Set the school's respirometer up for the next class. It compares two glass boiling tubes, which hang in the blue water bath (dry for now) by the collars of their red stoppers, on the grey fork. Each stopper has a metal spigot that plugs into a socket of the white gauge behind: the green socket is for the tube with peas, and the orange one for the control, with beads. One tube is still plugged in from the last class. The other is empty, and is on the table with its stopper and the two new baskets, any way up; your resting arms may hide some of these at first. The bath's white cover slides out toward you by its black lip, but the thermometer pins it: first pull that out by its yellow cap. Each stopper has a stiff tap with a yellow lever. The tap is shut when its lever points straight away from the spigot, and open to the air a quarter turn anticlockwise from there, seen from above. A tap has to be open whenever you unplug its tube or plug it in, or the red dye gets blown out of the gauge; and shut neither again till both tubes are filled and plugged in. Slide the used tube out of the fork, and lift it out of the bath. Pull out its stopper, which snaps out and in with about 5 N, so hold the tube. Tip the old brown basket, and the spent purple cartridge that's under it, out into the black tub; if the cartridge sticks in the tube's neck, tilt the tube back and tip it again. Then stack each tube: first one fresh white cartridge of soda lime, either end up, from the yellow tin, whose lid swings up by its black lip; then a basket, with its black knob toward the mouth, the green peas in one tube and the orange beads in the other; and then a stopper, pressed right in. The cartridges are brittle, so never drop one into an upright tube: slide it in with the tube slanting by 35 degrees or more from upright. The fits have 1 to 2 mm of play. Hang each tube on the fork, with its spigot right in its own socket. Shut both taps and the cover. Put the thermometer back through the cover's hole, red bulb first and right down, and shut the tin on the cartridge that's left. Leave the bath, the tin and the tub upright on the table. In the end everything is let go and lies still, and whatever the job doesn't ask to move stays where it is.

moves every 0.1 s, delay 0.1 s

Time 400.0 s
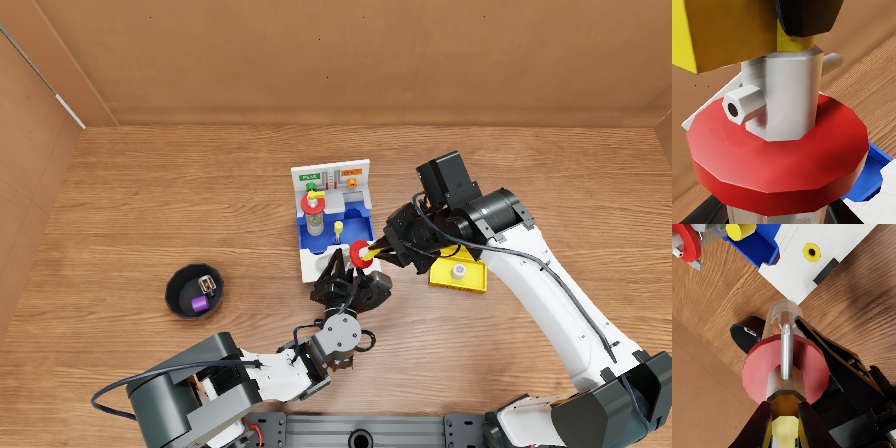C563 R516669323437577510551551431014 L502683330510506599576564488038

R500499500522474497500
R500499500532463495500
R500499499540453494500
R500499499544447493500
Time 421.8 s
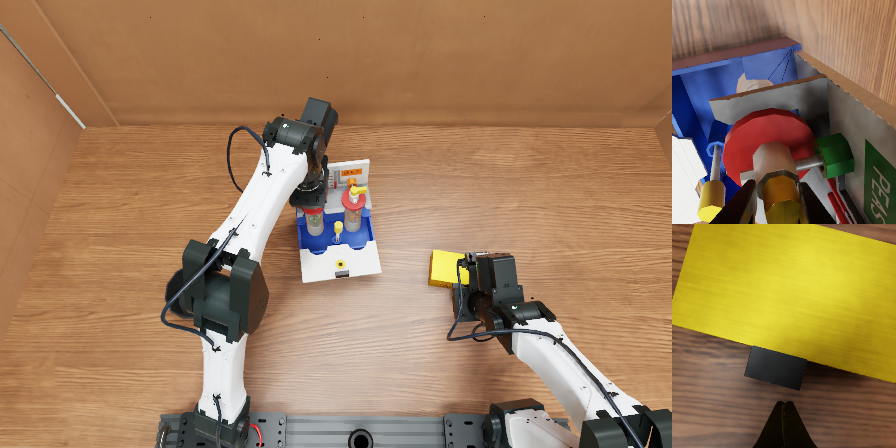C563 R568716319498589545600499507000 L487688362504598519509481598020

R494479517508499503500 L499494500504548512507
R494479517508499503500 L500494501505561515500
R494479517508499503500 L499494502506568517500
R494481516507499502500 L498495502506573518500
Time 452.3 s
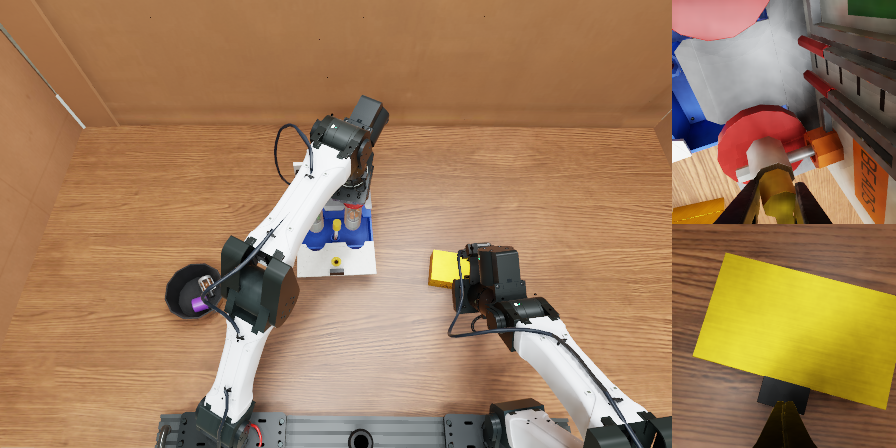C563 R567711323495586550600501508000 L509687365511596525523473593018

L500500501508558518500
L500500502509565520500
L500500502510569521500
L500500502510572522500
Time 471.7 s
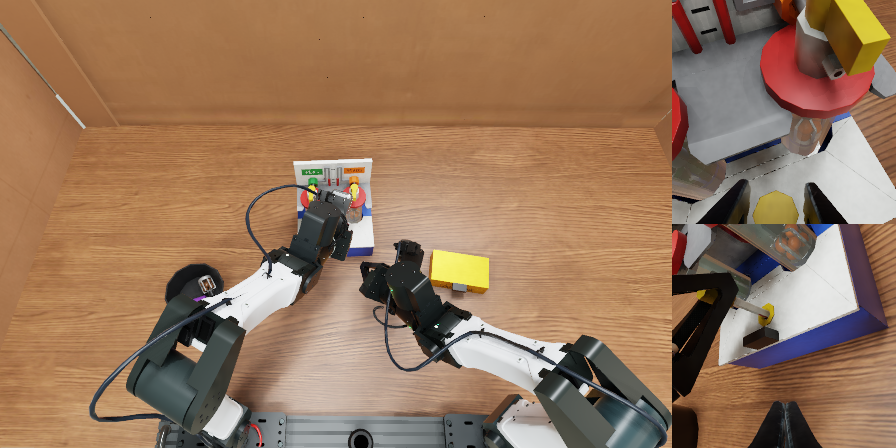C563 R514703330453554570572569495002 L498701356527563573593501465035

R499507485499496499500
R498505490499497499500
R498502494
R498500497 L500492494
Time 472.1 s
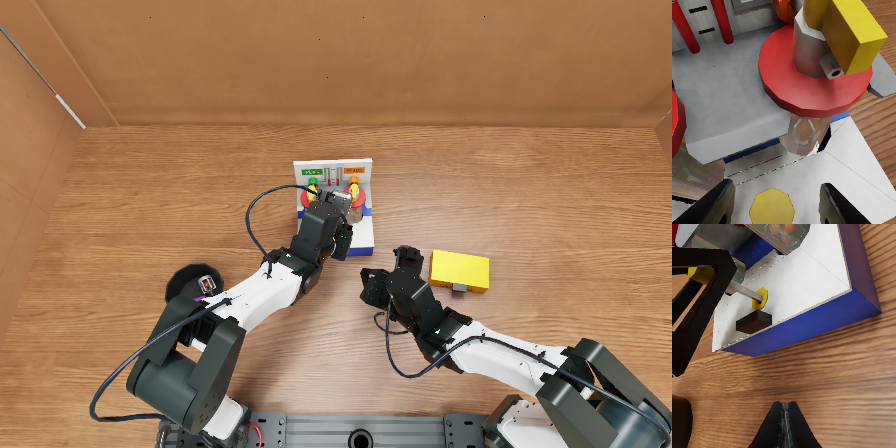C563 R514705327452556568573568495002 L498701356527563573593501464043

R499501498 L502483488501500499500
R499501498 L499473481
L497463480504500498500
L497464481504500498500
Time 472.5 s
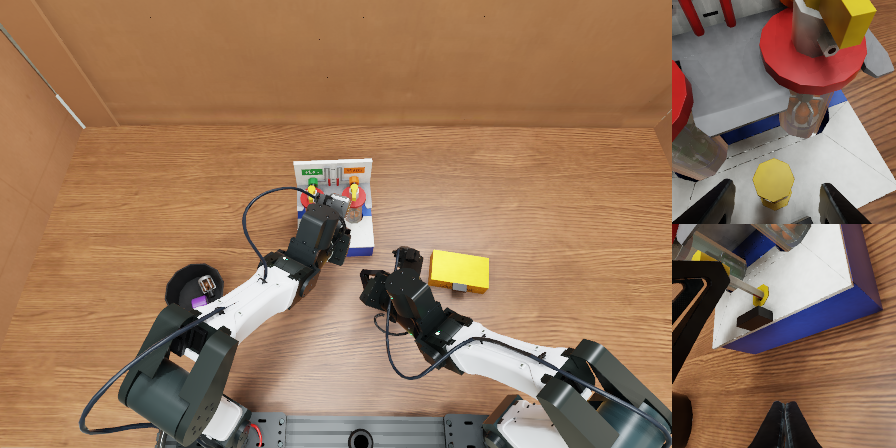C563 R514705327452556568573568496002 L497699352527565571593501464043

L497474486503499498500
L496482487
L495485488
L496485488
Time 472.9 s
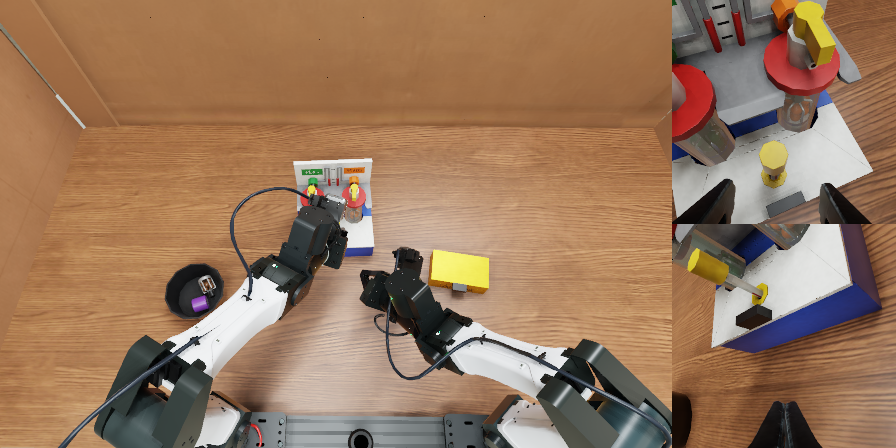C563 R514705327452556568573568496002 L495692347528563572593500464043

L497484490
L497486491501500500500
L496487492
L497486492
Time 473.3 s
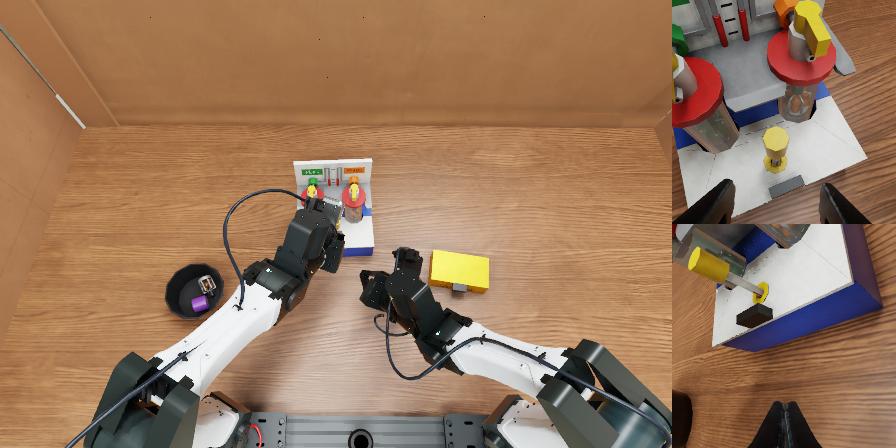C563 R513705326452556568573568496002 L494690345528564572593500464043

L498486495
L498489496
L499493496501499501500
L499494496
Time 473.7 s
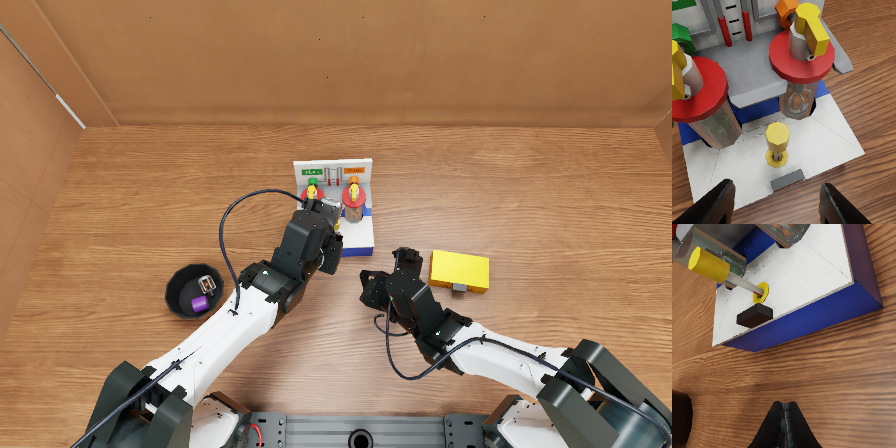C563 R513705326452556568573568496003 L493689343528564572593500464043

L499493497
L499491498
L500491498
L499491499
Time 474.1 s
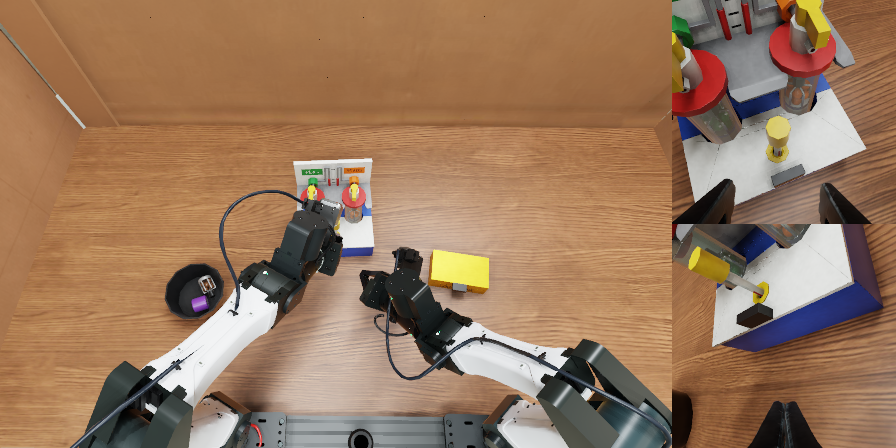C563 R513705326452556568573568496003 L493689343527565571593500464043

L500492500
L499494500
L500496500
L500497501
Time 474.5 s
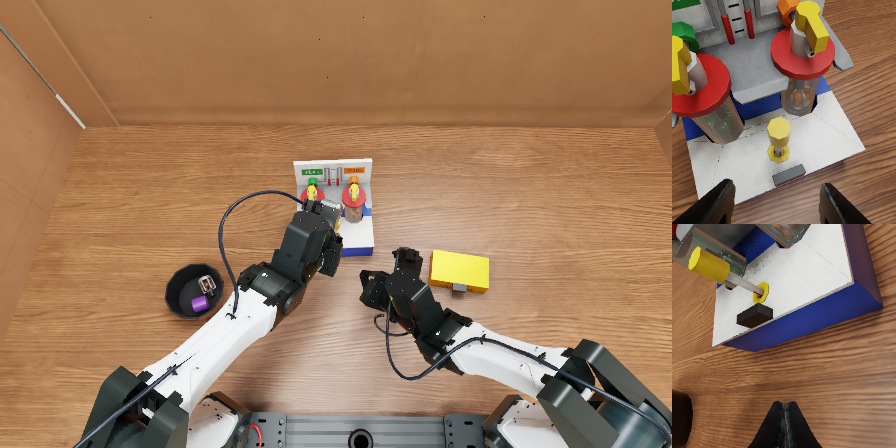C563 R513705326452556568573568496003 L493688342527564572593501465043

L501498501
L501498501
L501498501
L501498501
L501498501
L501498501
L501498501
L501498501
L501498501
L501498501
L501498501
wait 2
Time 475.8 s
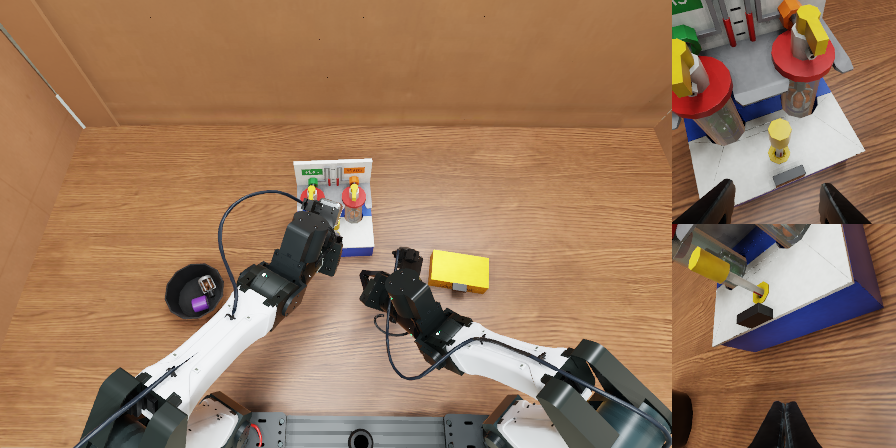C563 R513705326452556568573568496003 L493687342527564572594501465043

hold
hold
hold
hold
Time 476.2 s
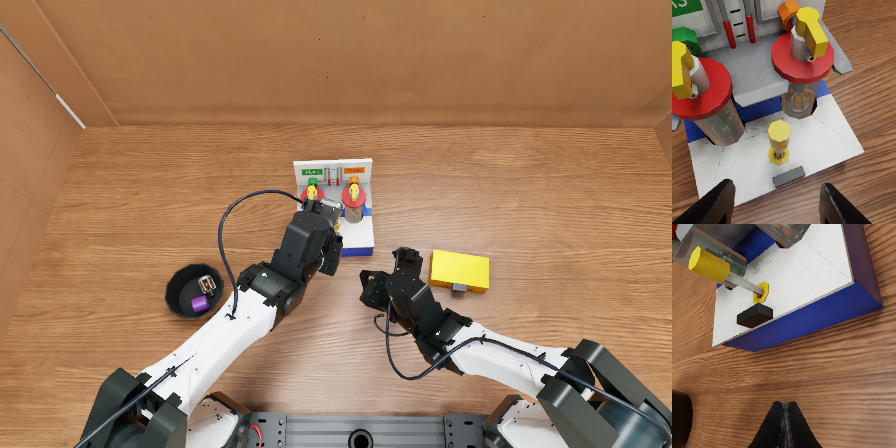C563 R513705326452556568573568496003 L493687343527564572594501465043

hold
hold
hold
hold
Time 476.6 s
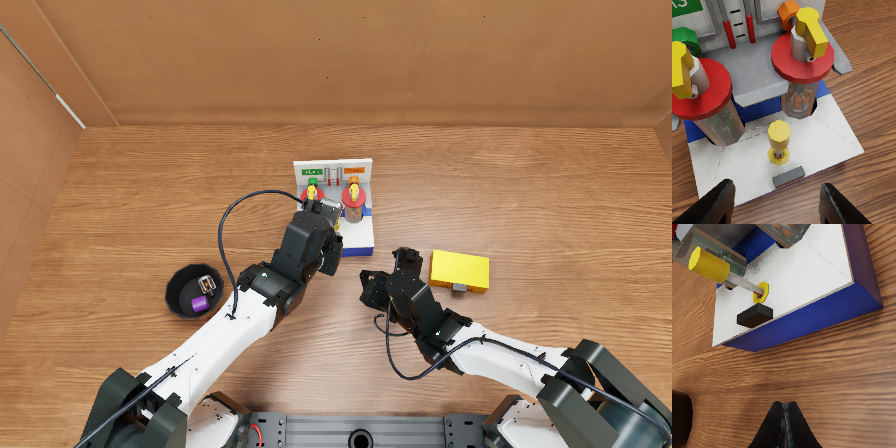C563 R513705326452556568573568496003 L493687343527564572594501465043

done
